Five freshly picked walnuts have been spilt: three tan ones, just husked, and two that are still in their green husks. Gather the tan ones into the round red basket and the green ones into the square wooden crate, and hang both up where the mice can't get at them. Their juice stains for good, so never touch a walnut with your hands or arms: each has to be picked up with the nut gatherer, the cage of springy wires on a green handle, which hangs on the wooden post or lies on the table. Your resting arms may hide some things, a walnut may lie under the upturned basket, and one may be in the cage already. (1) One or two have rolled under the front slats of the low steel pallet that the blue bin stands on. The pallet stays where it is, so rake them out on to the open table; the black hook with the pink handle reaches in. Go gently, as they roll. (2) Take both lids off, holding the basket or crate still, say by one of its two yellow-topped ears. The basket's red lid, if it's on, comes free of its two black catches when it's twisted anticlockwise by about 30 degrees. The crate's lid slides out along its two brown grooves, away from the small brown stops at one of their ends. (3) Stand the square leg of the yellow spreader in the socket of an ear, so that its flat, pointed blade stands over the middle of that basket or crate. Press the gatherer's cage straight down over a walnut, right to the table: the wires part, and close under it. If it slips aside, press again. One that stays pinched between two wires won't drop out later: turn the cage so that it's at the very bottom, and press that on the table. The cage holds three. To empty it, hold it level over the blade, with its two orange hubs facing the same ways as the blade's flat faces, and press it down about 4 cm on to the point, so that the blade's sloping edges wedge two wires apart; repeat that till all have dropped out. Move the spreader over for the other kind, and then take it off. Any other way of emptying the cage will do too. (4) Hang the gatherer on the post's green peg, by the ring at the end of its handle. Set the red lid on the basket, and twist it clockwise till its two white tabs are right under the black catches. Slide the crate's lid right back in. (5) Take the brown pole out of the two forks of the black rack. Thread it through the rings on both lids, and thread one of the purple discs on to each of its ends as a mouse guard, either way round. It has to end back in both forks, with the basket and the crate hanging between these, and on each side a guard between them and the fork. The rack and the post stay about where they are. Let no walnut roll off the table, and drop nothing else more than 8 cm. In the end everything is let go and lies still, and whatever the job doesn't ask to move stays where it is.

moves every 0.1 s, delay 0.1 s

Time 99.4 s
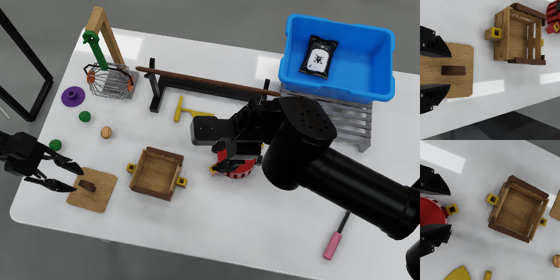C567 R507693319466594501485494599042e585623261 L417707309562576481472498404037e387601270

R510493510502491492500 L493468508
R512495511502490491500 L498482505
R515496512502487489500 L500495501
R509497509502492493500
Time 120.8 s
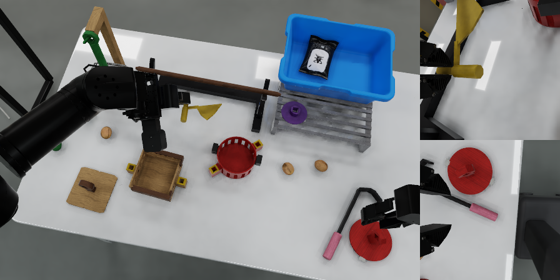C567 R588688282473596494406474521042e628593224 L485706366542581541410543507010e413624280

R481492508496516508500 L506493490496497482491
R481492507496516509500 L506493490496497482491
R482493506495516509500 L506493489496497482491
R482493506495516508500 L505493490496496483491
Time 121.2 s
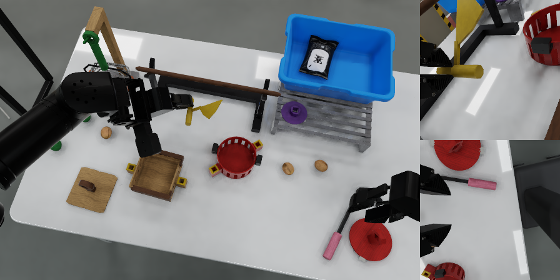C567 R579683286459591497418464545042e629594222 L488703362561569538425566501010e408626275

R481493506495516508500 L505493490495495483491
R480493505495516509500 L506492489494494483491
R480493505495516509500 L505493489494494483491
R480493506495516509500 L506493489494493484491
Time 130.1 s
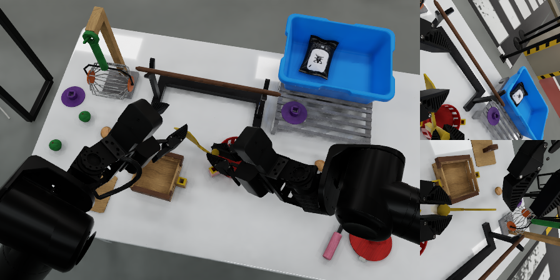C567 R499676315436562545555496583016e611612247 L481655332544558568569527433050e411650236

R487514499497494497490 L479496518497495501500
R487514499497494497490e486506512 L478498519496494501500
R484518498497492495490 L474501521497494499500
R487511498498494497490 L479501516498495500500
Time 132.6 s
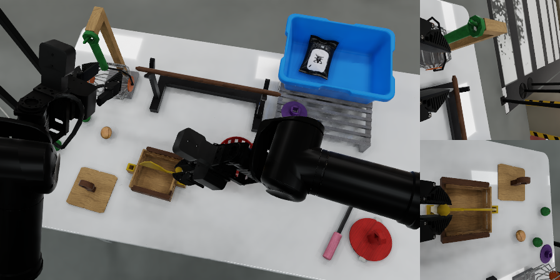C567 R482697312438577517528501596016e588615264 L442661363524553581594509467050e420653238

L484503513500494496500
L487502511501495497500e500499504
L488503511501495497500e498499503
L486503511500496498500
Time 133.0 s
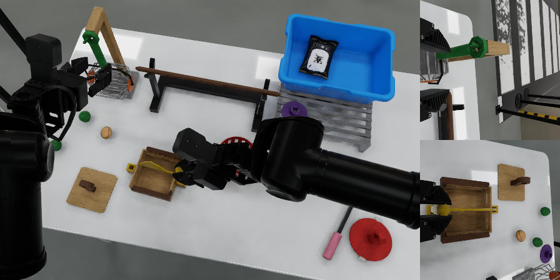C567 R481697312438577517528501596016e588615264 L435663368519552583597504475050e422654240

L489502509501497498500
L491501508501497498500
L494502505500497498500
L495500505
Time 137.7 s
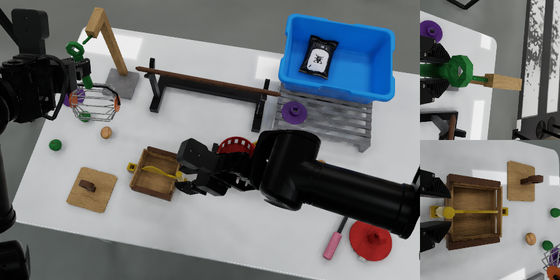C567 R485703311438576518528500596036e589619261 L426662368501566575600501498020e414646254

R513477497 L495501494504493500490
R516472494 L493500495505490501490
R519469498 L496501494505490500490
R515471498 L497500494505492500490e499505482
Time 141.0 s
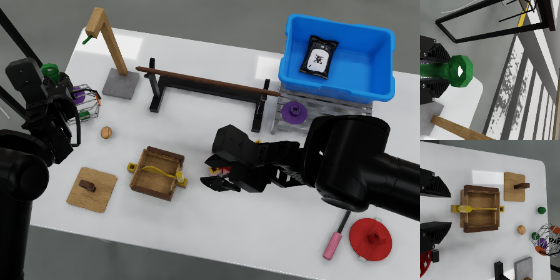C567 R499682307438576518528500596036e606608255 L409675364471548583594500533020e414652230

L501519498
L501511499
L501504499
L501503499
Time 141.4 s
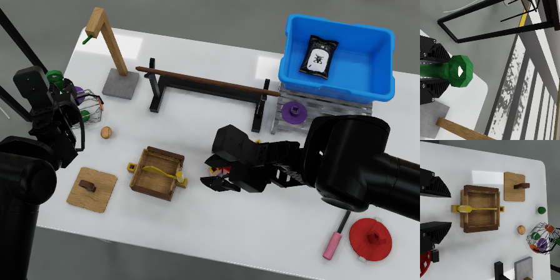C567 R499682307438576518528500596036e606608255 L409679364471548583594500533020e414652229

L501503499
L501494499
L501485499
L500469500501501500490
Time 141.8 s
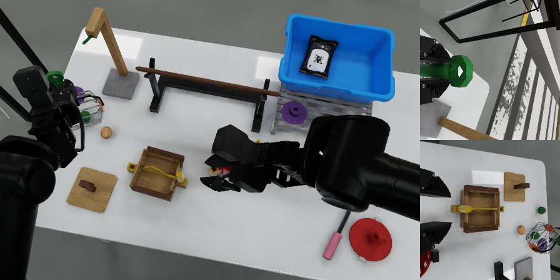C567 R499682307438576518528500596036e606608255 L410678363472550582595500532020e413652230

L498457502
L493463496502507500490
L490474490502513500490
L482487483500515502490
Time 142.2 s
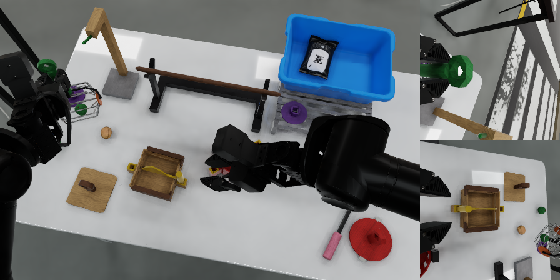C567 R499682307438576518528500596036e606608255 L408665362481549585597498522020e407648228

L484493481500517501490
L487496488500510501490
L489498489500508501490
L493496489501511500490
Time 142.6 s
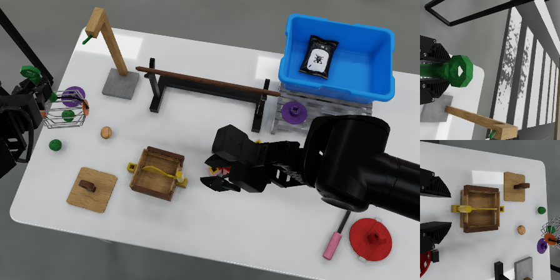C567 R499682307438576518528500596036e606608255 L405664356499549587600498502020e396641220

L487496488500510502490
L492498493500505501490
L493498495500504501490
L495498495500506500490
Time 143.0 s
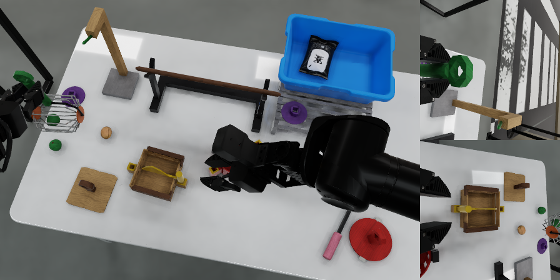C567 R499682307438576518528500596036e606608255 L403663352508549587600499491020e391635215

L492498495501505501490
L493498494501505500490
L494498494500506500490
L492497495500505501490
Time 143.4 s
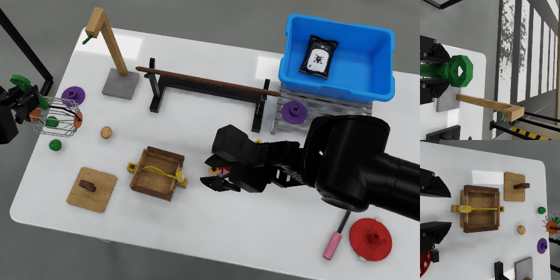C567 R499682307438576518528500596036e606608255 L401663350516549586598499483020e388632213

L495498497
L497499499
L499498501
L499498501
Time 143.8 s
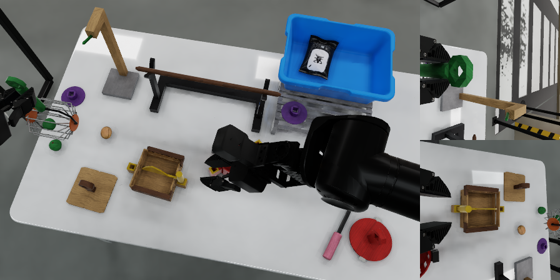C567 R499682307438576518528500596036e606608255 L399663349517549585598499481020e387631212

L500497501
L500497501
L500498500
hold
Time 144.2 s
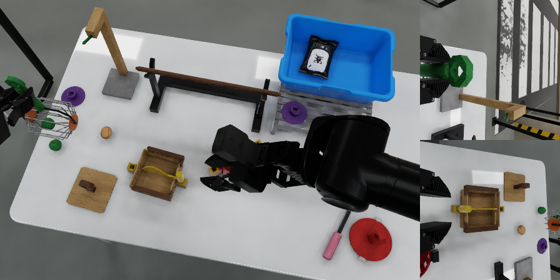C567 R499682307438576518528500596036e606608255 L399662349517549585598499481020e387630211

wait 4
L492505491
L484511482499499501490
L482518481
L487518486
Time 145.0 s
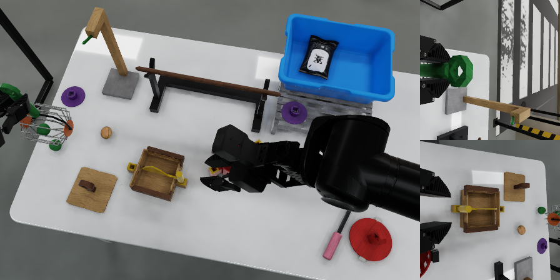C567 R499682307438576518528500596036e606608255 L395665344516549585598500481020e388630207

L492522492
L496525496
L500525498
L500524499
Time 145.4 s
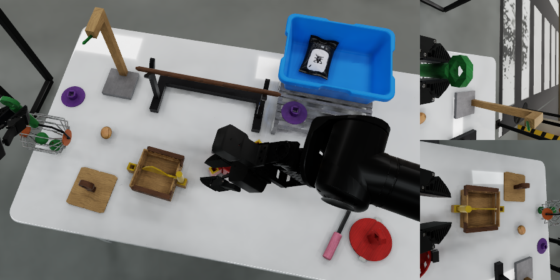C567 R499682307438576518528500596036e606608255 L393673342516549586598501481020e389631205

L500521499
L500519499
L500511500
L500505500
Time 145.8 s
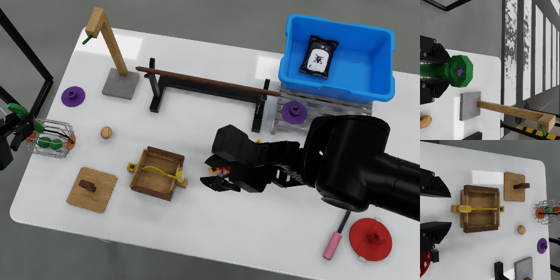C567 R499682307438576518528500596036e606608255 L393679343516549586598501481020e390632205

L500505498
L499505498
L499494498
L500484498
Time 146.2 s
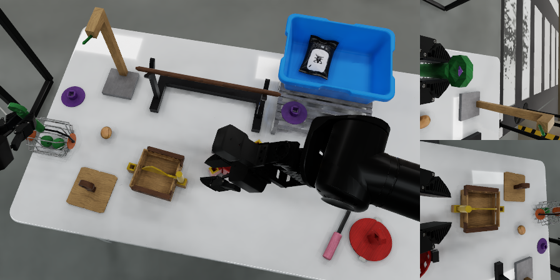C567 R499682307438576518528500596036e606608255 L393679342516550585598500482020e390632205

L501468500
L501456503
L512463499501508501490
L523474495501515501490
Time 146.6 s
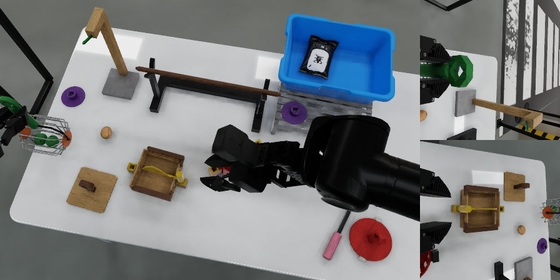C567 R499682307438576518528500596036e606608255 L395667341520550584597499477020e387628205

L528485491501518501490
L529488491501519501490
L530490491501519501490
L529491492501518501490
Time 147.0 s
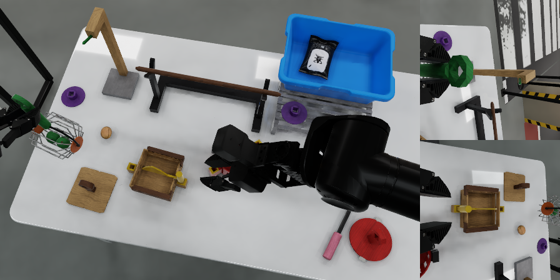C567 R499682307438576518528500596036e606608255 L408662337542550575587500451020e383622206

L529492491500518500490
L529492491500519500490
L529492491501519500490
L529493491501518500490
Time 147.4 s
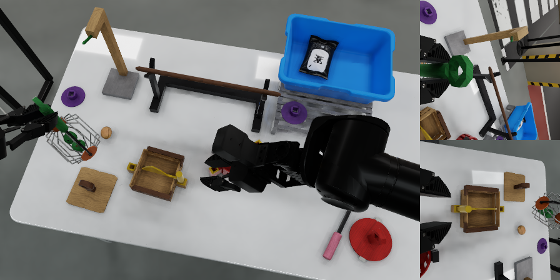C567 R499682307438576518528500596036e606608255 L421659333561550561571500429020e379617210

L530493491500518500490
L530491491501519500490
L530491492501519500490
L529492492501518500490
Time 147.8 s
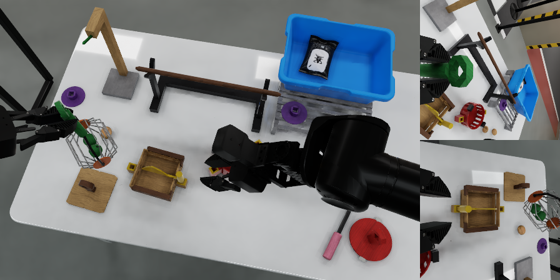C567 R499682307438576518528500596036e606608255 L433657328576550542549499413020e376613218

L530491491501519500490
L530492491501519500490
L530491491501519500490
L530492491500519500490
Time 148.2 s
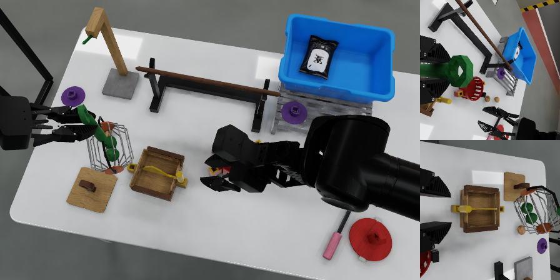C567 R499682307438576518528500596036e606608255 L446654324584550519523500403020e373607230

L530492491500519500490
L529492491501519501490
L527493491501517501490
L522493493501514500490
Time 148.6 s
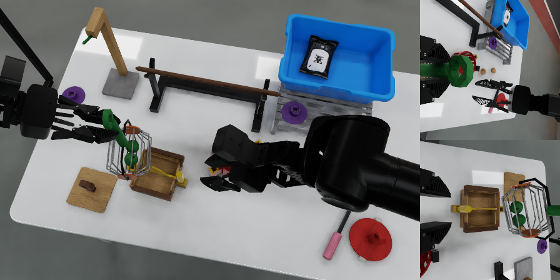C567 R499682307438576518528500596036e606608255 L458652320586551496496499400020e373602243

L520493496501512499490
L512493500501506499490
L509493501501504499490
L509496498500506500490
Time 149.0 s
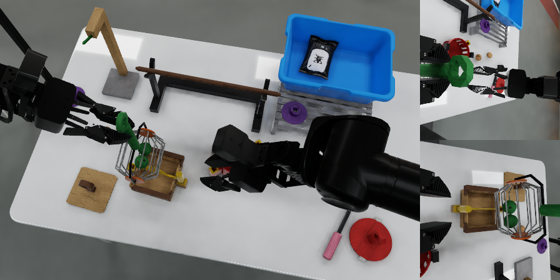C567 R499682307438576518528500596036e606608255 L463650318585551486484500401020e377608248

L511496498500506499490
L509495500501504499490
L507495500501504500490
L507496499501504500490
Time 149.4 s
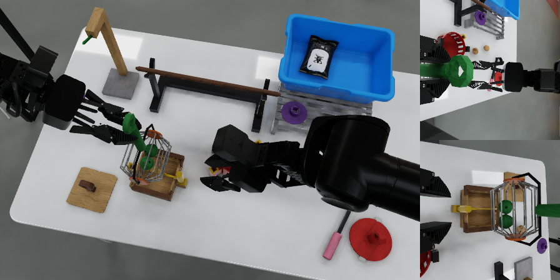C567 R499682307438576518528500596036e606608255 L466650317584551479476499403020e380612251

L508496499501504499490
L506497499500504499490
L503497500
L501498501
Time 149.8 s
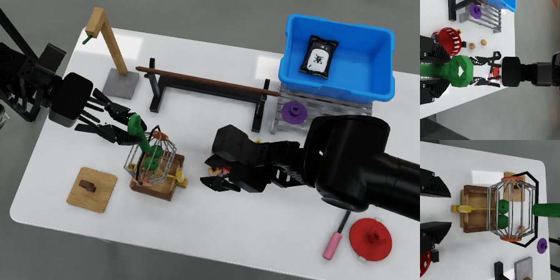C567 R499682307438576518528500596036e606608255 L469649316583550475471500404020e381614253

L500498501
L500498501
L500498501
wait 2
L501508500500499501490
L501518499
L501523498
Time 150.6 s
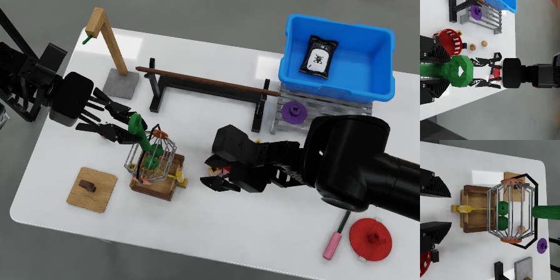C567 R499682307438576518528500596036e606608255 L469652316583551476472500404020e382615253

L501521499
L501519499
L500519499
L500518499
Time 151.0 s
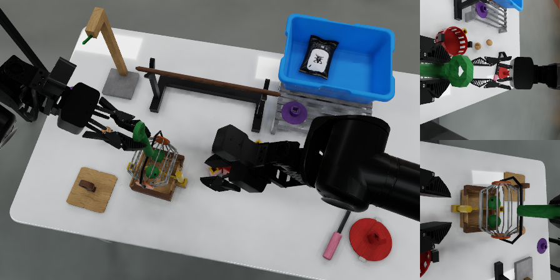C567 R499682307438576518528500596036e606608255 L469659316583551476472500404020e384618253

L500517499
L500511499
L500506498
L499503498
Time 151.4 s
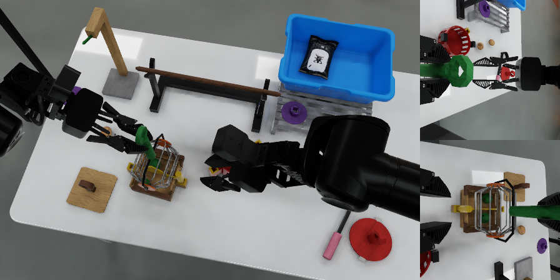C567 R499682307438576518528500596036e606608255 L469663317583550476472500404020e385620253

L499503498
L499493498
L500483499
L500471500
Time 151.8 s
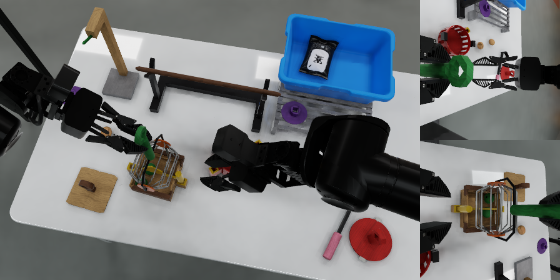C567 R499682307438576518528500596036e606608255 L469660316583550476473499404020e384618253

L501465500
L501457500
L501451499
L500469500
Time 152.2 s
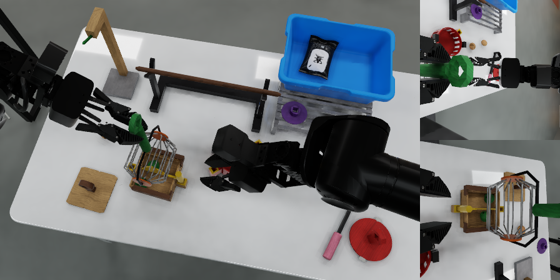C567 R499682307438576518528500596036e606608255 L469644316583550476473498404020e381613253

L501490500
L501500498
L501500498
hold
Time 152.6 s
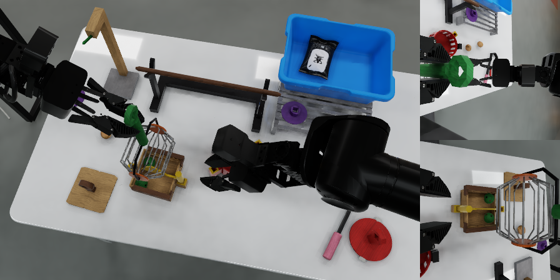C567 R499682307438576518528500596036e606608255 L469641316583551476473499404020e380610254

hold
hold
hold
hold
